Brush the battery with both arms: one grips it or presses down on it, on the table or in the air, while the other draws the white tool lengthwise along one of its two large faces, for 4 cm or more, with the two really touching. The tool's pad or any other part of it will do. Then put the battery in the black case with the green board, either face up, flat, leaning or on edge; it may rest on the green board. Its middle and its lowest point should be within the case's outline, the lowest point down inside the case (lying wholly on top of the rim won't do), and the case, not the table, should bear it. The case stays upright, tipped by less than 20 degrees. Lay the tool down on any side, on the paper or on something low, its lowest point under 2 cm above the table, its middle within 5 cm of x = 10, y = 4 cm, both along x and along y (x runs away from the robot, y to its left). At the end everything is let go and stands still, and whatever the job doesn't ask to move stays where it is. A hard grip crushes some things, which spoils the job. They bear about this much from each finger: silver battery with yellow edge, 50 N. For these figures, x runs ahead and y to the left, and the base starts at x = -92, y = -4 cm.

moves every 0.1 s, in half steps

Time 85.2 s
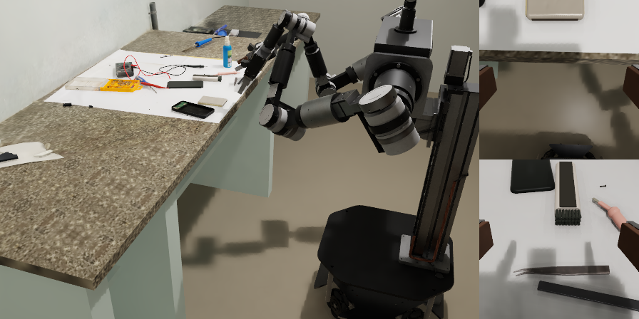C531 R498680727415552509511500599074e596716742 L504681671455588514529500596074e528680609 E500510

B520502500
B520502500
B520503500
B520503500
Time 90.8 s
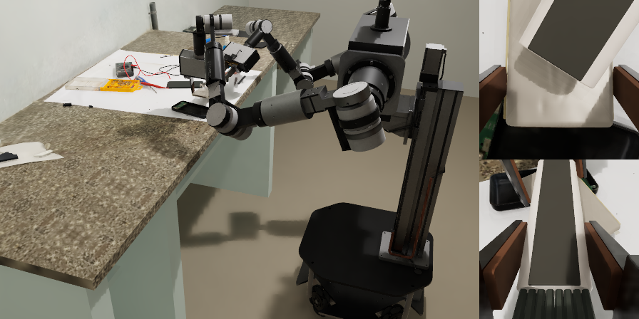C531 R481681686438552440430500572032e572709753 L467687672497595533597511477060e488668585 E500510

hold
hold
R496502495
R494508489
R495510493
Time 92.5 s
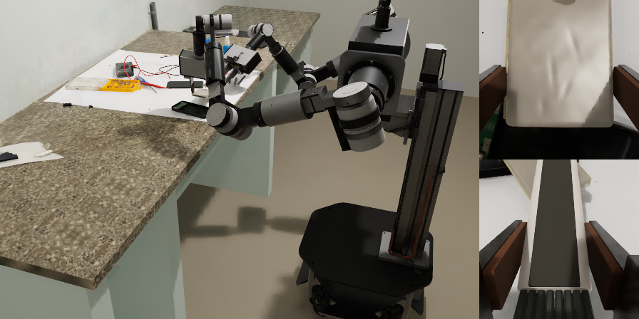C531 R482687698438551440430500572032e577715761 L467687672497595532597511477060e488668585 E500510

R503504514
R505494513
R506484517
R505480520
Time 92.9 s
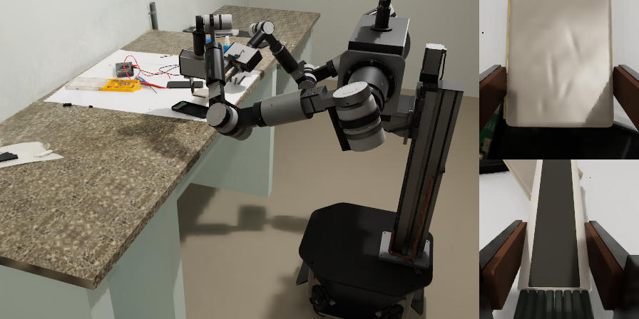C531 R484686702439552440430500572032e577715763 L467687672497595532597511477060e488668585 E500510

R505480520
R503488509e497498492
R501496502e500502487
hold
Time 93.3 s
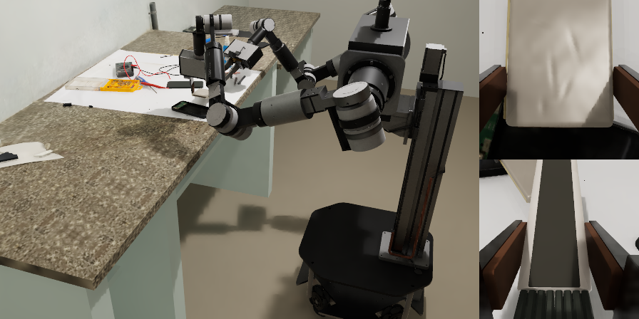C531 R484684704438552440430500572032e576714763 L467687672497595532597511477060e488669585 E500510

hold
hold
R485498501500506500500 L504494492500486500490
R470498500500514500500 L505490485502470499490
R449502494500522500500 L506492481503452497490
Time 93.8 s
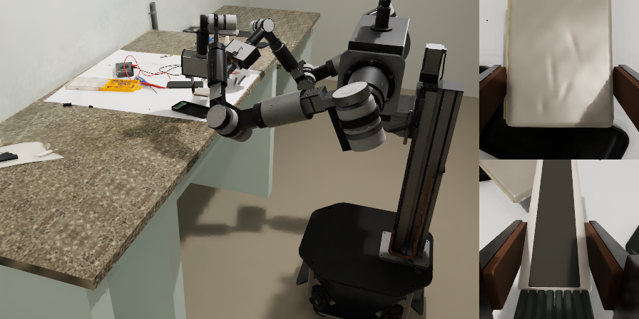C531 R479684704434551446436500577032e575713761 L467686670492594533599510494060e488671585 E500510

R433504492498528501500 L507492478505438496490e516538516
R435508485500524500500 L507494483505436496490e521540524
R437512478499518498500 L508498487506436494490
R438514475500516500500 L507498485507434495490
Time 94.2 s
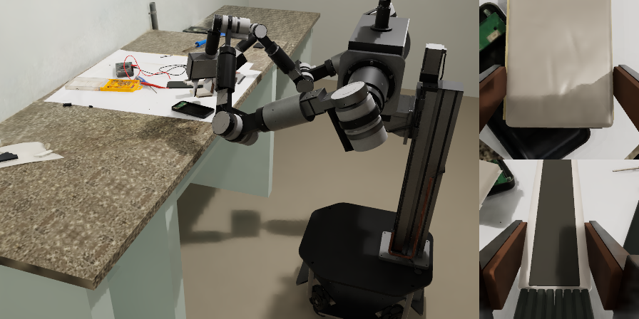C531 R464686701425551458451500587032e573710754 L469684666479593529589506545060e492677590 E500510

R439518472500514500500 L507498483505434496490
R441518472499514498500 L507496485505436496490
R445514475499514498500 L507496485505438496490
R459512480500510500500 L507498489503454497490
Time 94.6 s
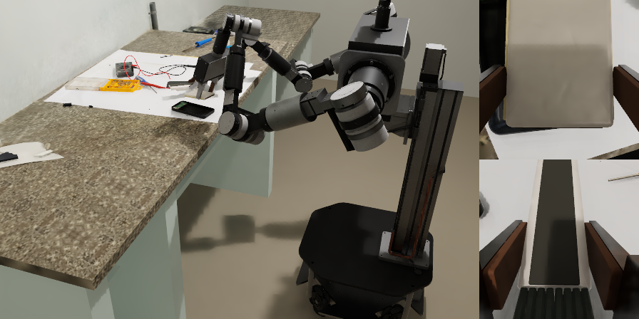C531 R451690695421551466461500592032e570706747 L470684662470593520558502581060e496680596 E500510

R472508487 L506498494501470497490
R487504494 L503500497502484499490e497494497
Le492492488
hold
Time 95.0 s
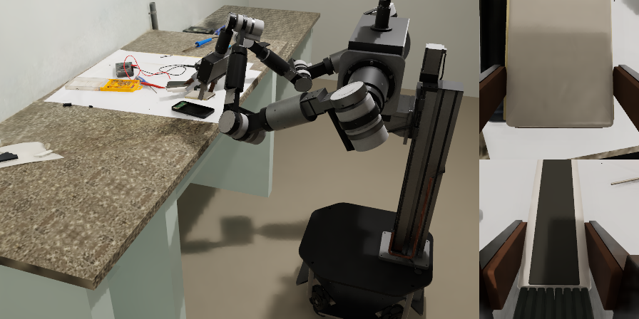C531 R449691694421551467462500592032e569704746 L471684661469593517550501587060e496680596 E500510

hold
hold
R499508498500502500500 L491510482
R499518498500504500500 L484522465500502500490
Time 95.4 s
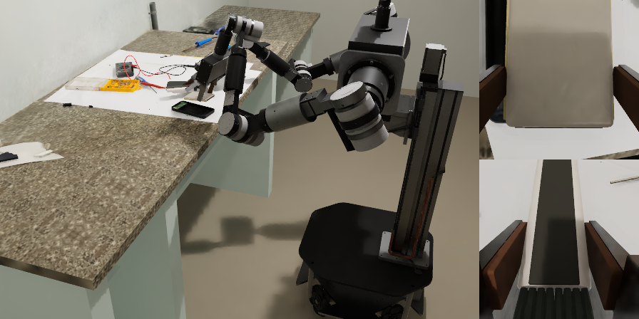C531 R449692694420551468463500593032e569705746 L469685659468593518550501587060e496681594 E500510

R502518499 L486526467
R502514499 L490526472
R500510500 L494522483
R500508500e496496512 L495518493e493504479
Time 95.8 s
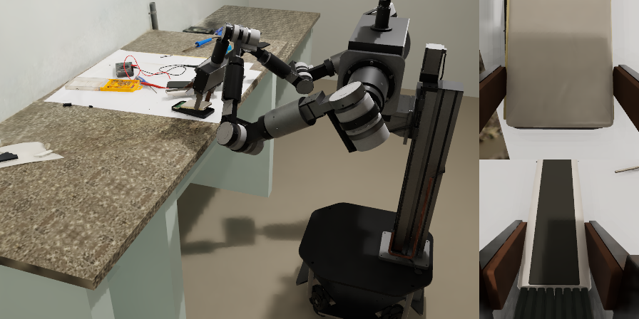C531 R449695694420551468463500593032e571706745 L467691654469593518551500586060e495686589 E500510

R500506500e496496514 L499516498e493502481
R499506503 L499516498
R499504503 L500510500
hold
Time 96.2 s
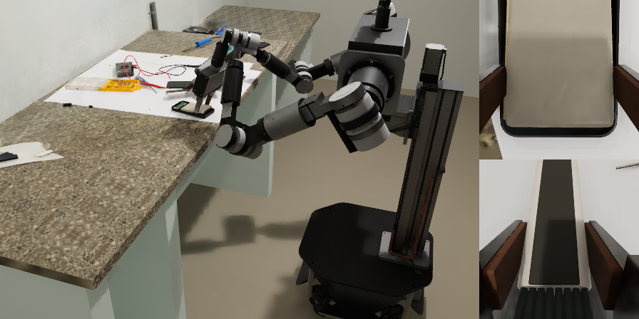C531 R449695694420551468463500593032e571707747 L467693654469593518551501586060e494687586 E500510

hold
hold
R500500500501500497519 L500500500499502498514
R500500500501500497519 L500500500499502498511
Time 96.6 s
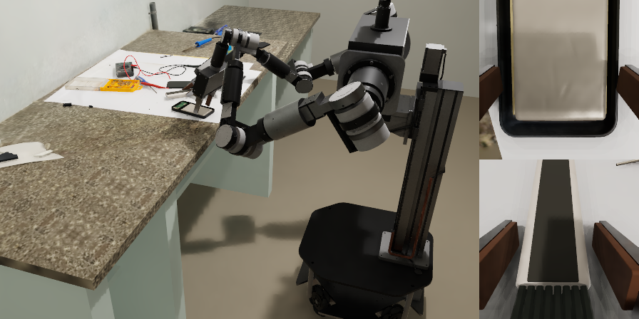C531 R449696694420552469463500593047e570706747 L467693654469593518551500586069e494687586 E500510

R500498500500500500506
hold
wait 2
R507482502 L500482500
R512466504 L500464500
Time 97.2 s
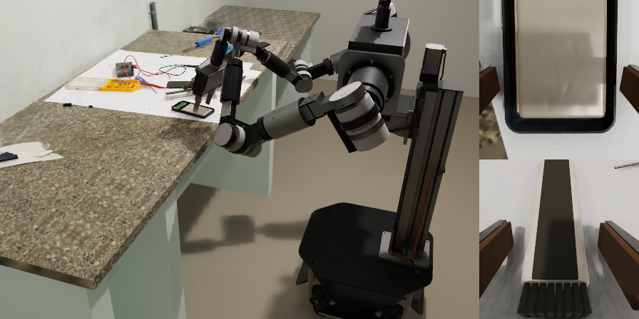C531 R450693694421552469463500593050e570706748 L467691654469594518551500586071e494685587 E500510

R522454509 L506450498
R532450514 L513440493
R530460513 L511450494
R522468509 L509464497
